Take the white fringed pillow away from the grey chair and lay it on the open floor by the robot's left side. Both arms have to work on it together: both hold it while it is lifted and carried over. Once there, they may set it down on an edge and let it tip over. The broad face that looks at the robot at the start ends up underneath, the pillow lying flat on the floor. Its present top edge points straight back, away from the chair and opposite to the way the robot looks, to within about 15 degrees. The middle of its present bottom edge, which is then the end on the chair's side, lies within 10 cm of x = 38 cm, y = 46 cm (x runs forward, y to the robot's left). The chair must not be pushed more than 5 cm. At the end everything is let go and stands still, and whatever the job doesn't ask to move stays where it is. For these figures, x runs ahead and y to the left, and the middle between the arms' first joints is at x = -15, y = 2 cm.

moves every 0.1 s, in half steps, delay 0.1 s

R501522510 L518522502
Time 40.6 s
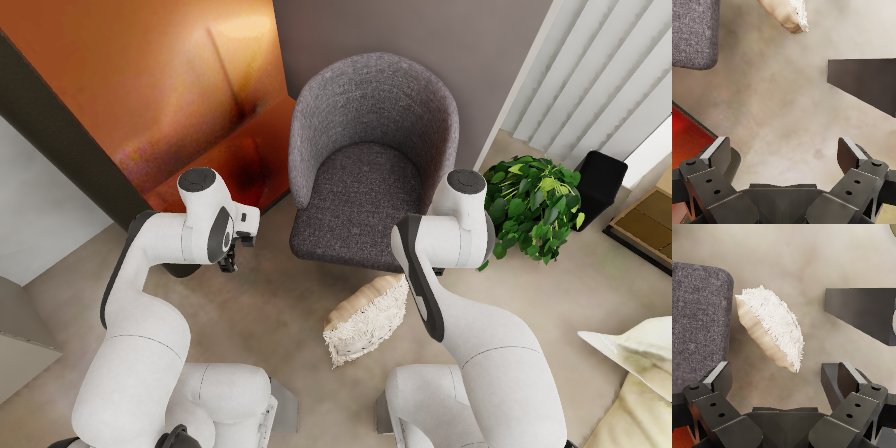C561 R553731353499600500498500400085e550647234 L429732357497600500496500400085e426646239

R501544520 L538542505
R502568531 L556566505
R504586535498498500500 L570584503498496498500
R504590535 L572586501496496497500
R504592535496496499500 L572588501496494497500
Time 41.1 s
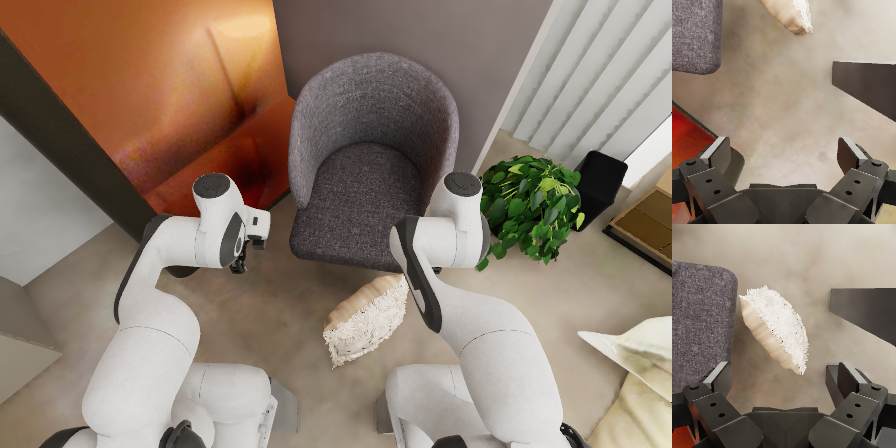C561 R553738356499600501498501400085e550645240 L435738358497600502495502400085e426645242

R505592537496494499500 L570588501497492496500
R505592537496492499500 L572588503497492496500
R505570527496494499500 L555568499497494496500
R505570527496492501500 L555568499495492495500
R504574529498490502500 L556572501497490496500
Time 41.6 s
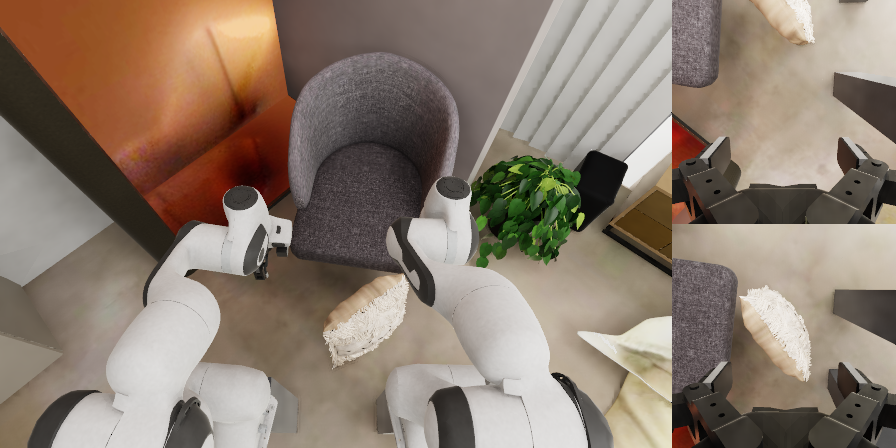C561 R554752362499600500499500400085e551640254 L445751359498600501498501400085e427642251

R505580535498490502500 L566582503497490496500
R505590537496490501500 L571590499495490495500
R505596537496488501500 L573596497495488495500
R505596539496488501500 L573596499495486493500
R504596543494486501500 L571596499495486493500
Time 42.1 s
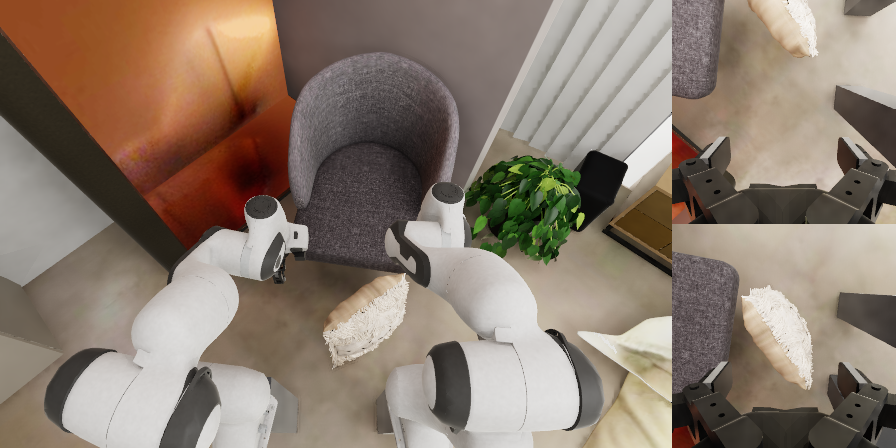C561 R555765367499600499504499400085e551639268 L456763361500600501502501400085e429639263

R502596545494486501500 L571598499493486493500
R502596547494484501500 L570598501493484493500
R501572536496488501500 L554572501493488495500
R502574534496488501500 L554572503493486493500
R501578536496486501500 L558574506495486493500
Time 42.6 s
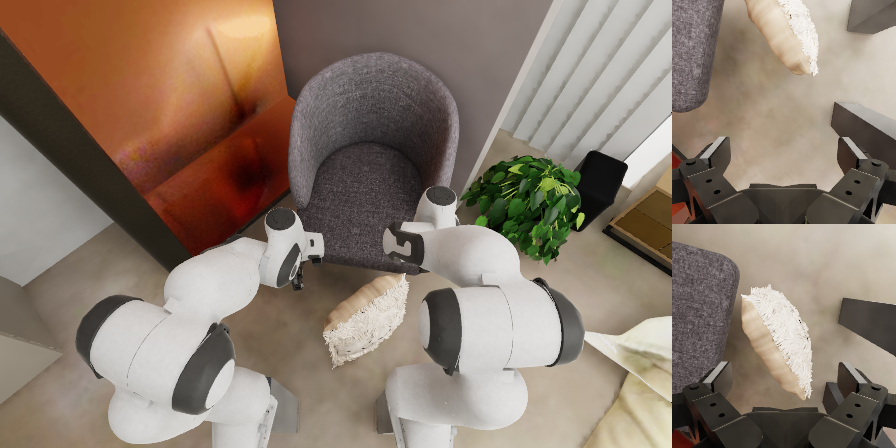C561 R555779373499600496511496401085e552640287 L465778361503600500509500400085e433639279

R501586538496486501500 L566582507495484491500
R501596540496484501500 L572594503493482491500
R501602540494484501500 L574600504493480491500
R501606540494482501500 L574602506493480491500
R500606542494482501500 L572604505493480491500
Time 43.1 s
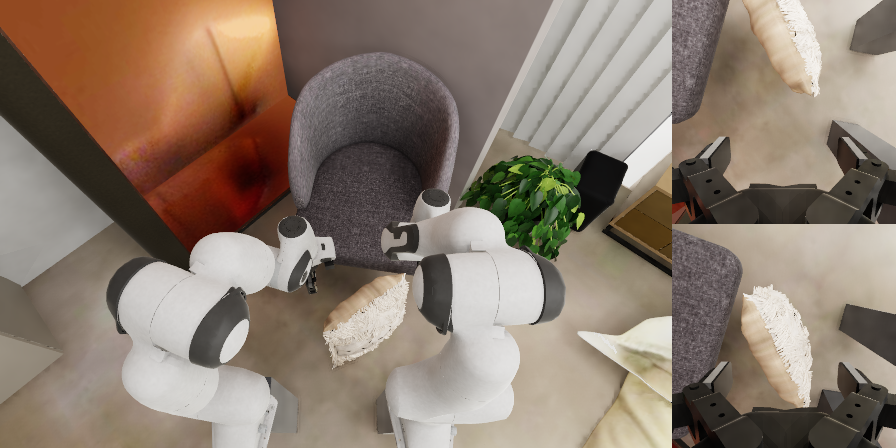C561 R556792378500600494519494402085e552645303 L475790362507600500518499402085e437642295

R500606542496480501500 L568604507493480491500
R500606542496480501500 L566606507493480491500
R501608540496480501500 L563606508493478491500
R501608538494480501500 L561608508493478491500
R501610538494480501500 L559610508493478491500
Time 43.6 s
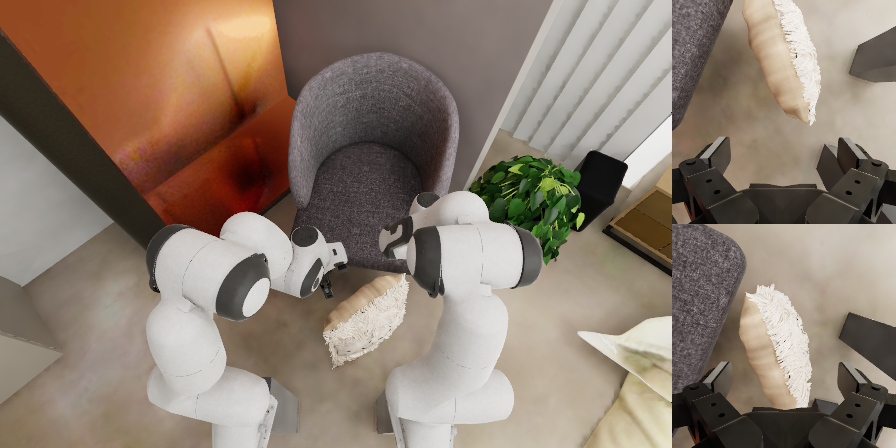C561 R556809383500600491528491405085e553655320 L485806363513599499528495404085e442651314

R501610538494478501500 L558612508493478491500
R501612538496478501500 L558612508495478493500
R501614536496478501500 L558612508495476493500
R500586528498484502500 L544586504497482496500
R500588528498484502500 L540588505497484496500
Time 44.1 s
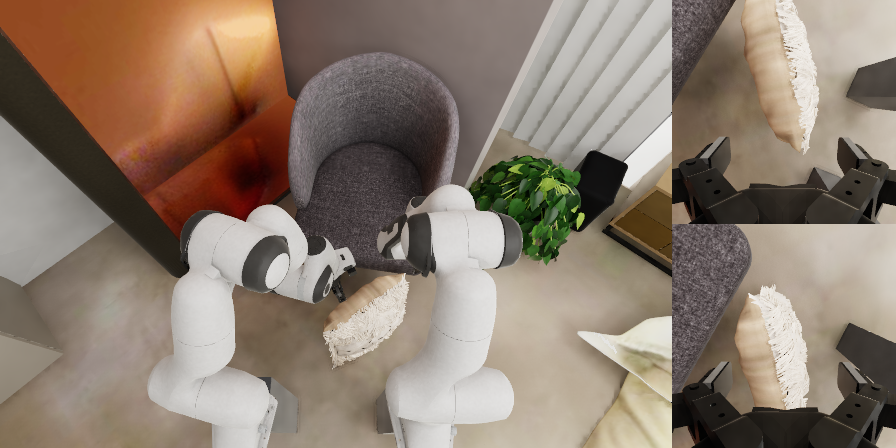C561 R557825388501599487539488409085e553667333 L494822364518598498539491408085e448665329

R500590528498484502500 L537592507497482494500
R500598530498482502500 L541600507497480494500
R499580524498486502500 L534582504497484496500
R499588522498486502500 L536588501497484496500
R499594522498486502500 L540594501497484494500
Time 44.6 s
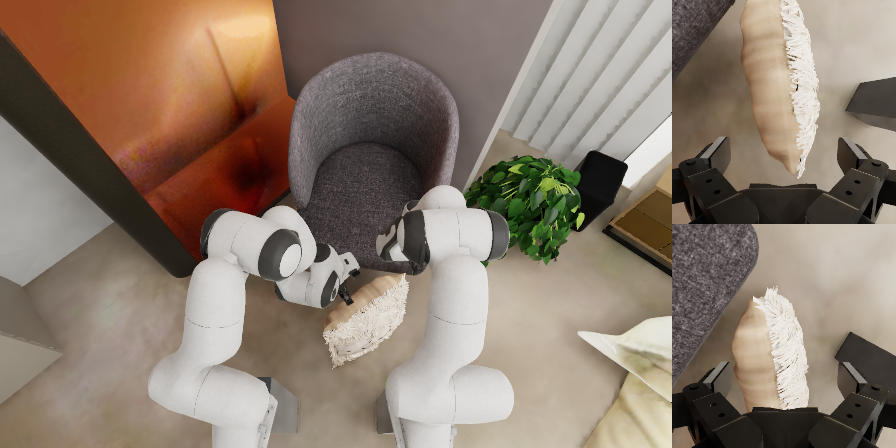C561 R557838391502599485545486412085e554679342 L499835365521598498546489412085e452678338

R501604524499484504500 L544602502497484494500
R501614524499486504500 L542614502497486494500
R499620524499488504500 L538620501499486496500
R499618522500490502500 L534616502499488496500
R497594520500492502500 L528594502498490498500
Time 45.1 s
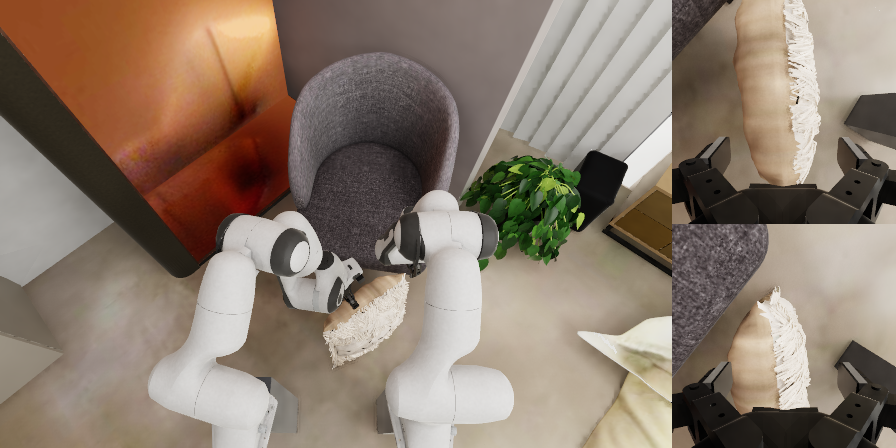C561 R558854394503599483551484415085e554692348 L504850365524597498551486415085e454692345

R498582518502494502500 L522582503500492498500
R498570516502494502500 L518572504
R498562514 L516564504
R496556512 L512558502
R497550510 L510552501
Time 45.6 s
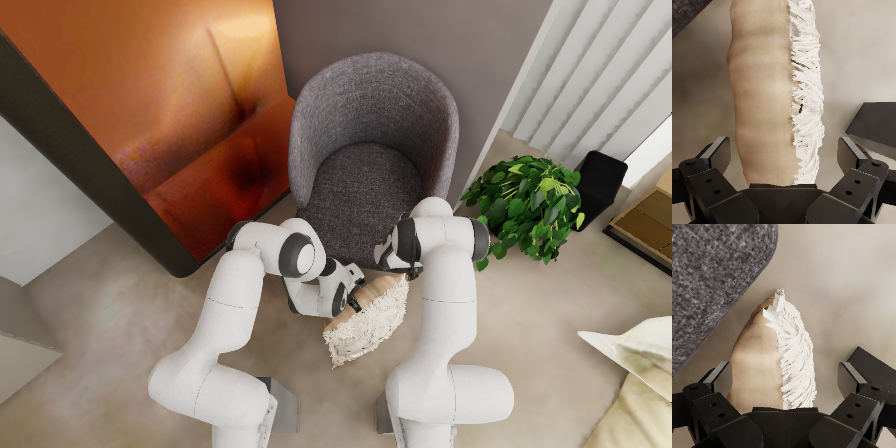C561 R558866395503598483552484416085e554704351 L507862365526597498553484417085e456705348

R497544508 L508546501
R497540506 L506542501
R497538506 L506540501
R497536506 L504540501
R497536506 L504538499
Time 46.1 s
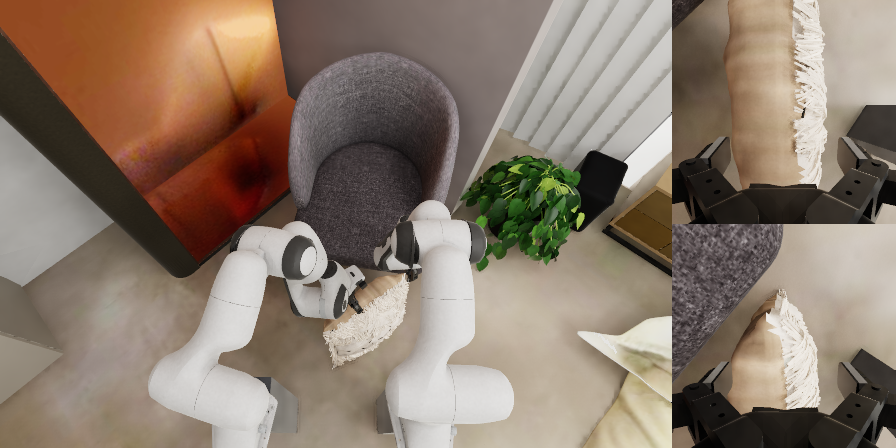C561 R558871396503598483552484416085e554709352 L508867365526596498554484418085e456710348

R497530506 L504534499
R497524504 L502528498
R497518504 L502522498
R497516504 L502518500
R497514504 L502516500
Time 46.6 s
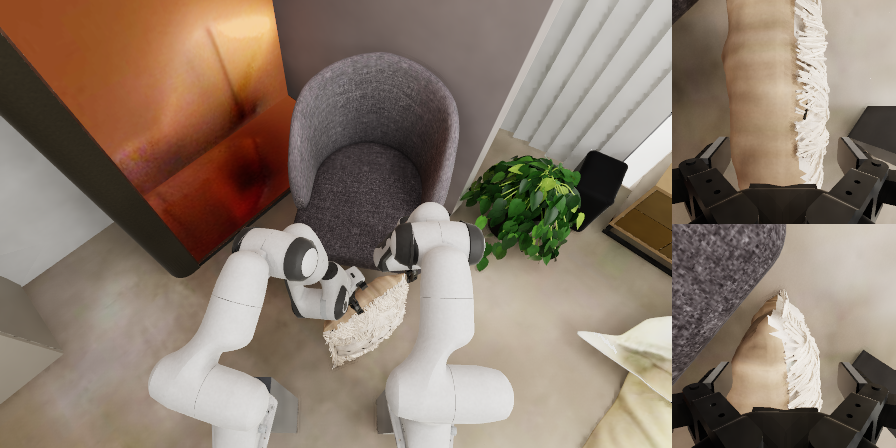C561 R558873396503598483552484416085e554712352 L508869365526596498555484418085e457713348

R498514502 L500516498
R498514500 L500516498
R496514499 L501518496
R496514499 L501518496
R496514499 L501516496
R496514499 L501516496
R496514499 L500516498
R498514500 L500516498
R498510502 L500516498
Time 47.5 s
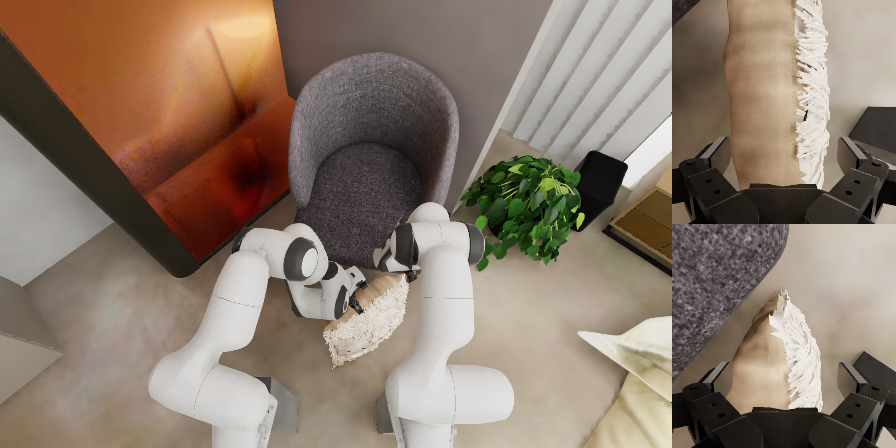C561 R557874396503599483553484417085e554712352 L508869366526596499555484418085e457713348

R500506502 L501516496
L501516496
L501516496
L500514498
L500512500
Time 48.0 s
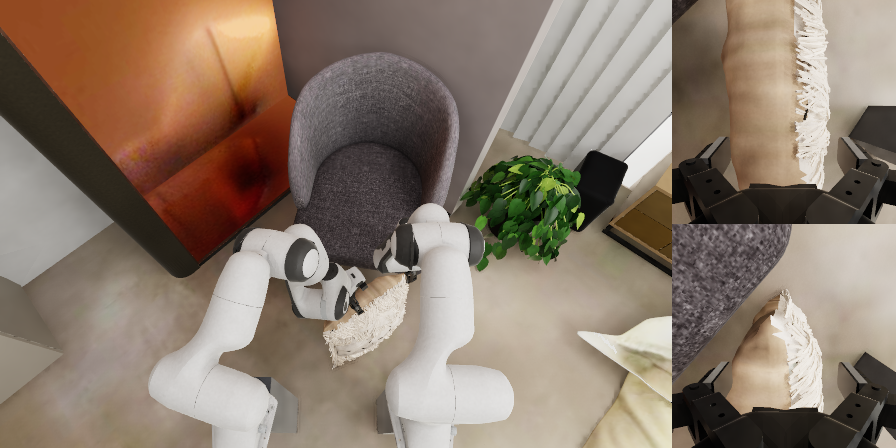C561 R557875396503599484554485417085e555713352 L508870365526597499554484418085e458713348

L500512500
L500510500
L500510498
L500508498
L500508498
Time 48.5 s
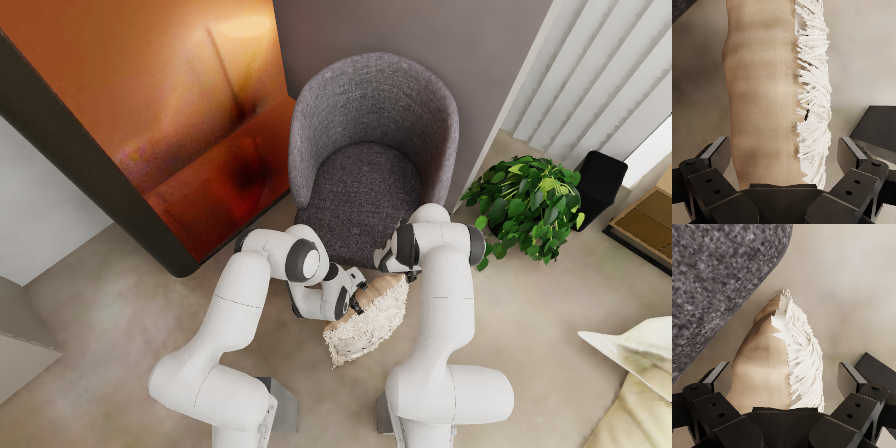C561 R557875396502599484554485417085e555713352 L508871365526597499554485418085e458714348

L500508498
L500508500
L500506500
L500504500
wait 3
R501516506500498500500 L506518499500498500500
R502532512500494500500 L510534499500494500500
R503552510500492500500 L513552496500492500500
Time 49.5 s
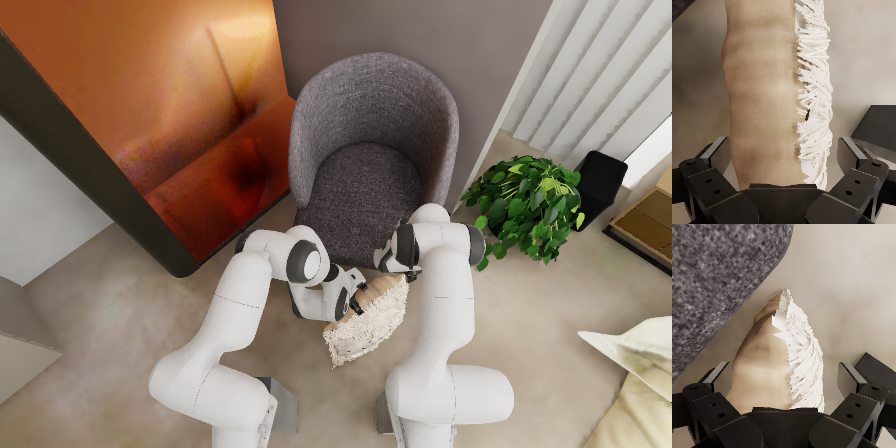C561 R557875397502599484555485418085e555714352 L508872365526597499554485417085e458715348

R505564509500494500500 L513564496500490500500
R505554505 L508552497500492502500
R505552505 L508550499500492500500
R505546505 L508544503500492500500
R505540507 L508540503500492500500
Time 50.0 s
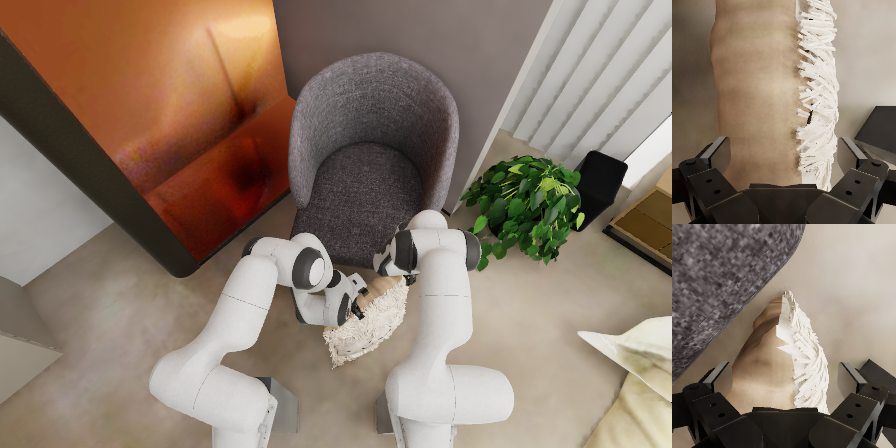C561 R558884397503599484557485419085e555722353 L510881364525597500555485418085e461724347

R505532507 L507532505500494500500
R503528506 L508526503
R503524506 L508522503
R503522506 L506520503
R503522504 L506520503
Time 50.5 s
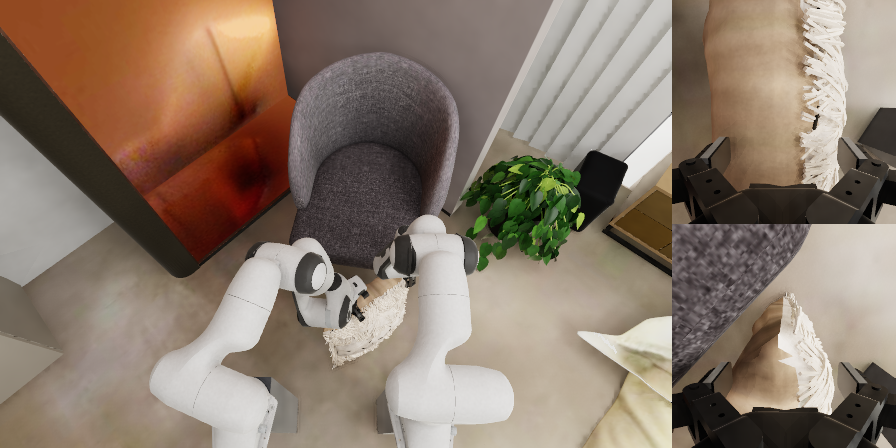C561 R558890396503599484557485419085e556728352 L510887364525597500556486418085e461729346

R503522504 L506522503
R503520504 L506520501
R503514504 L506514501
R503510504 L506508503
R503510504 L504504503
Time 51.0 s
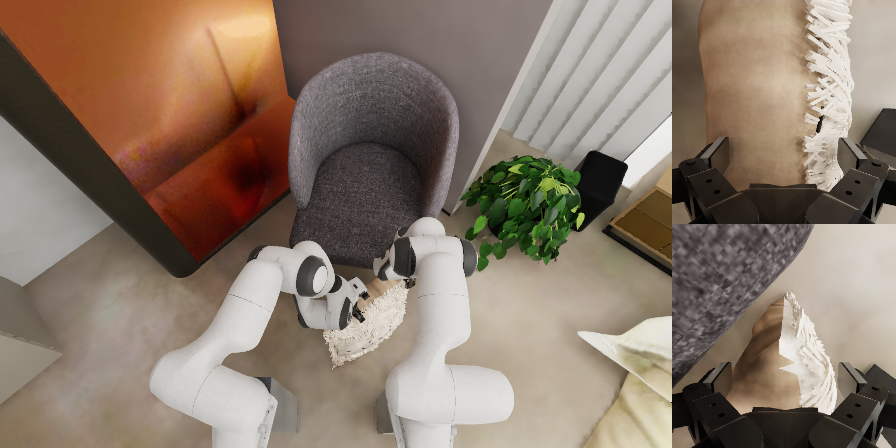C561 R558892396503599484557485419085e556731352 L510890363525597500556486418085e462733346

R503510504 L503500504
R503510504 L504500503
R503510504 L504500503
R503510504
R503510504
R503510504
R503510504
R503510504
R503510504
R503510504
R503510504
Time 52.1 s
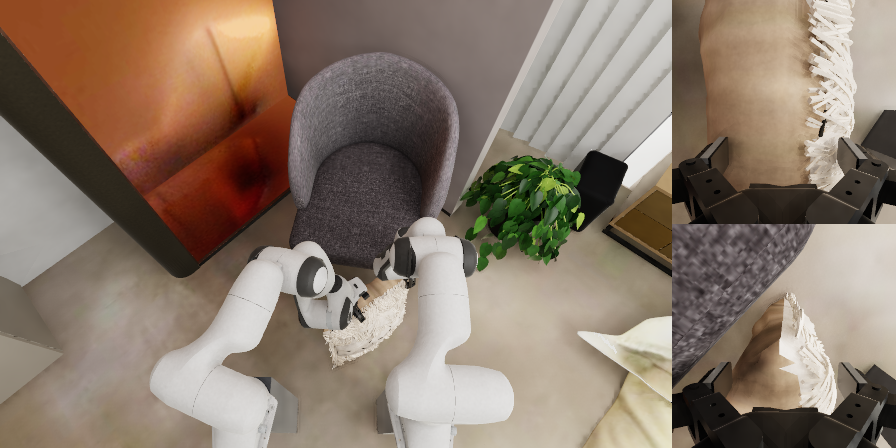C561 R558892396503599484557485419085e556731352 L511890364525597501556486419085e462733345

R503510504
R503510504
R503510504500500500460 L500498498498498500460
R503510504500500500460 L500498498498500500460
R504510503500500500460 L500498498498500500460
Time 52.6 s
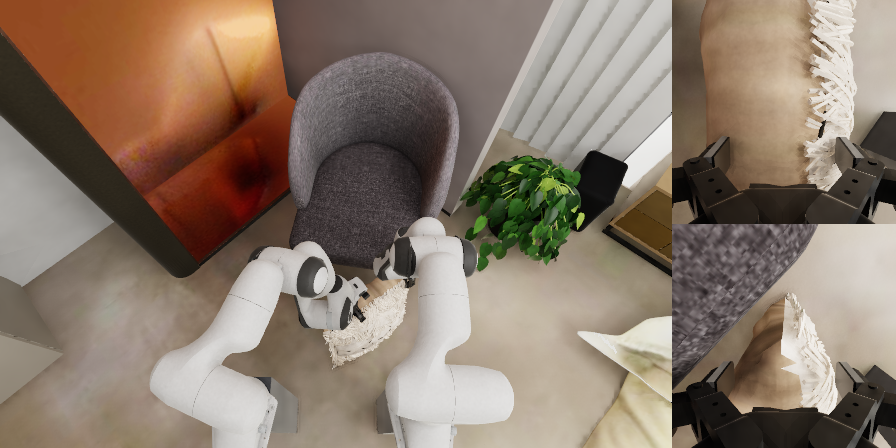C561 R558892397503599484558486420077e556731352 L511890364525597501557486419076e462733345

R504504499498500498460 L500498498498500500460
R504500501498500498460 L500498498498500500460
R502496500500500498460 L500498498498500500460
R502494500500500498460 L500498498498500500460
R502494500498500498464 L500498498498500500467
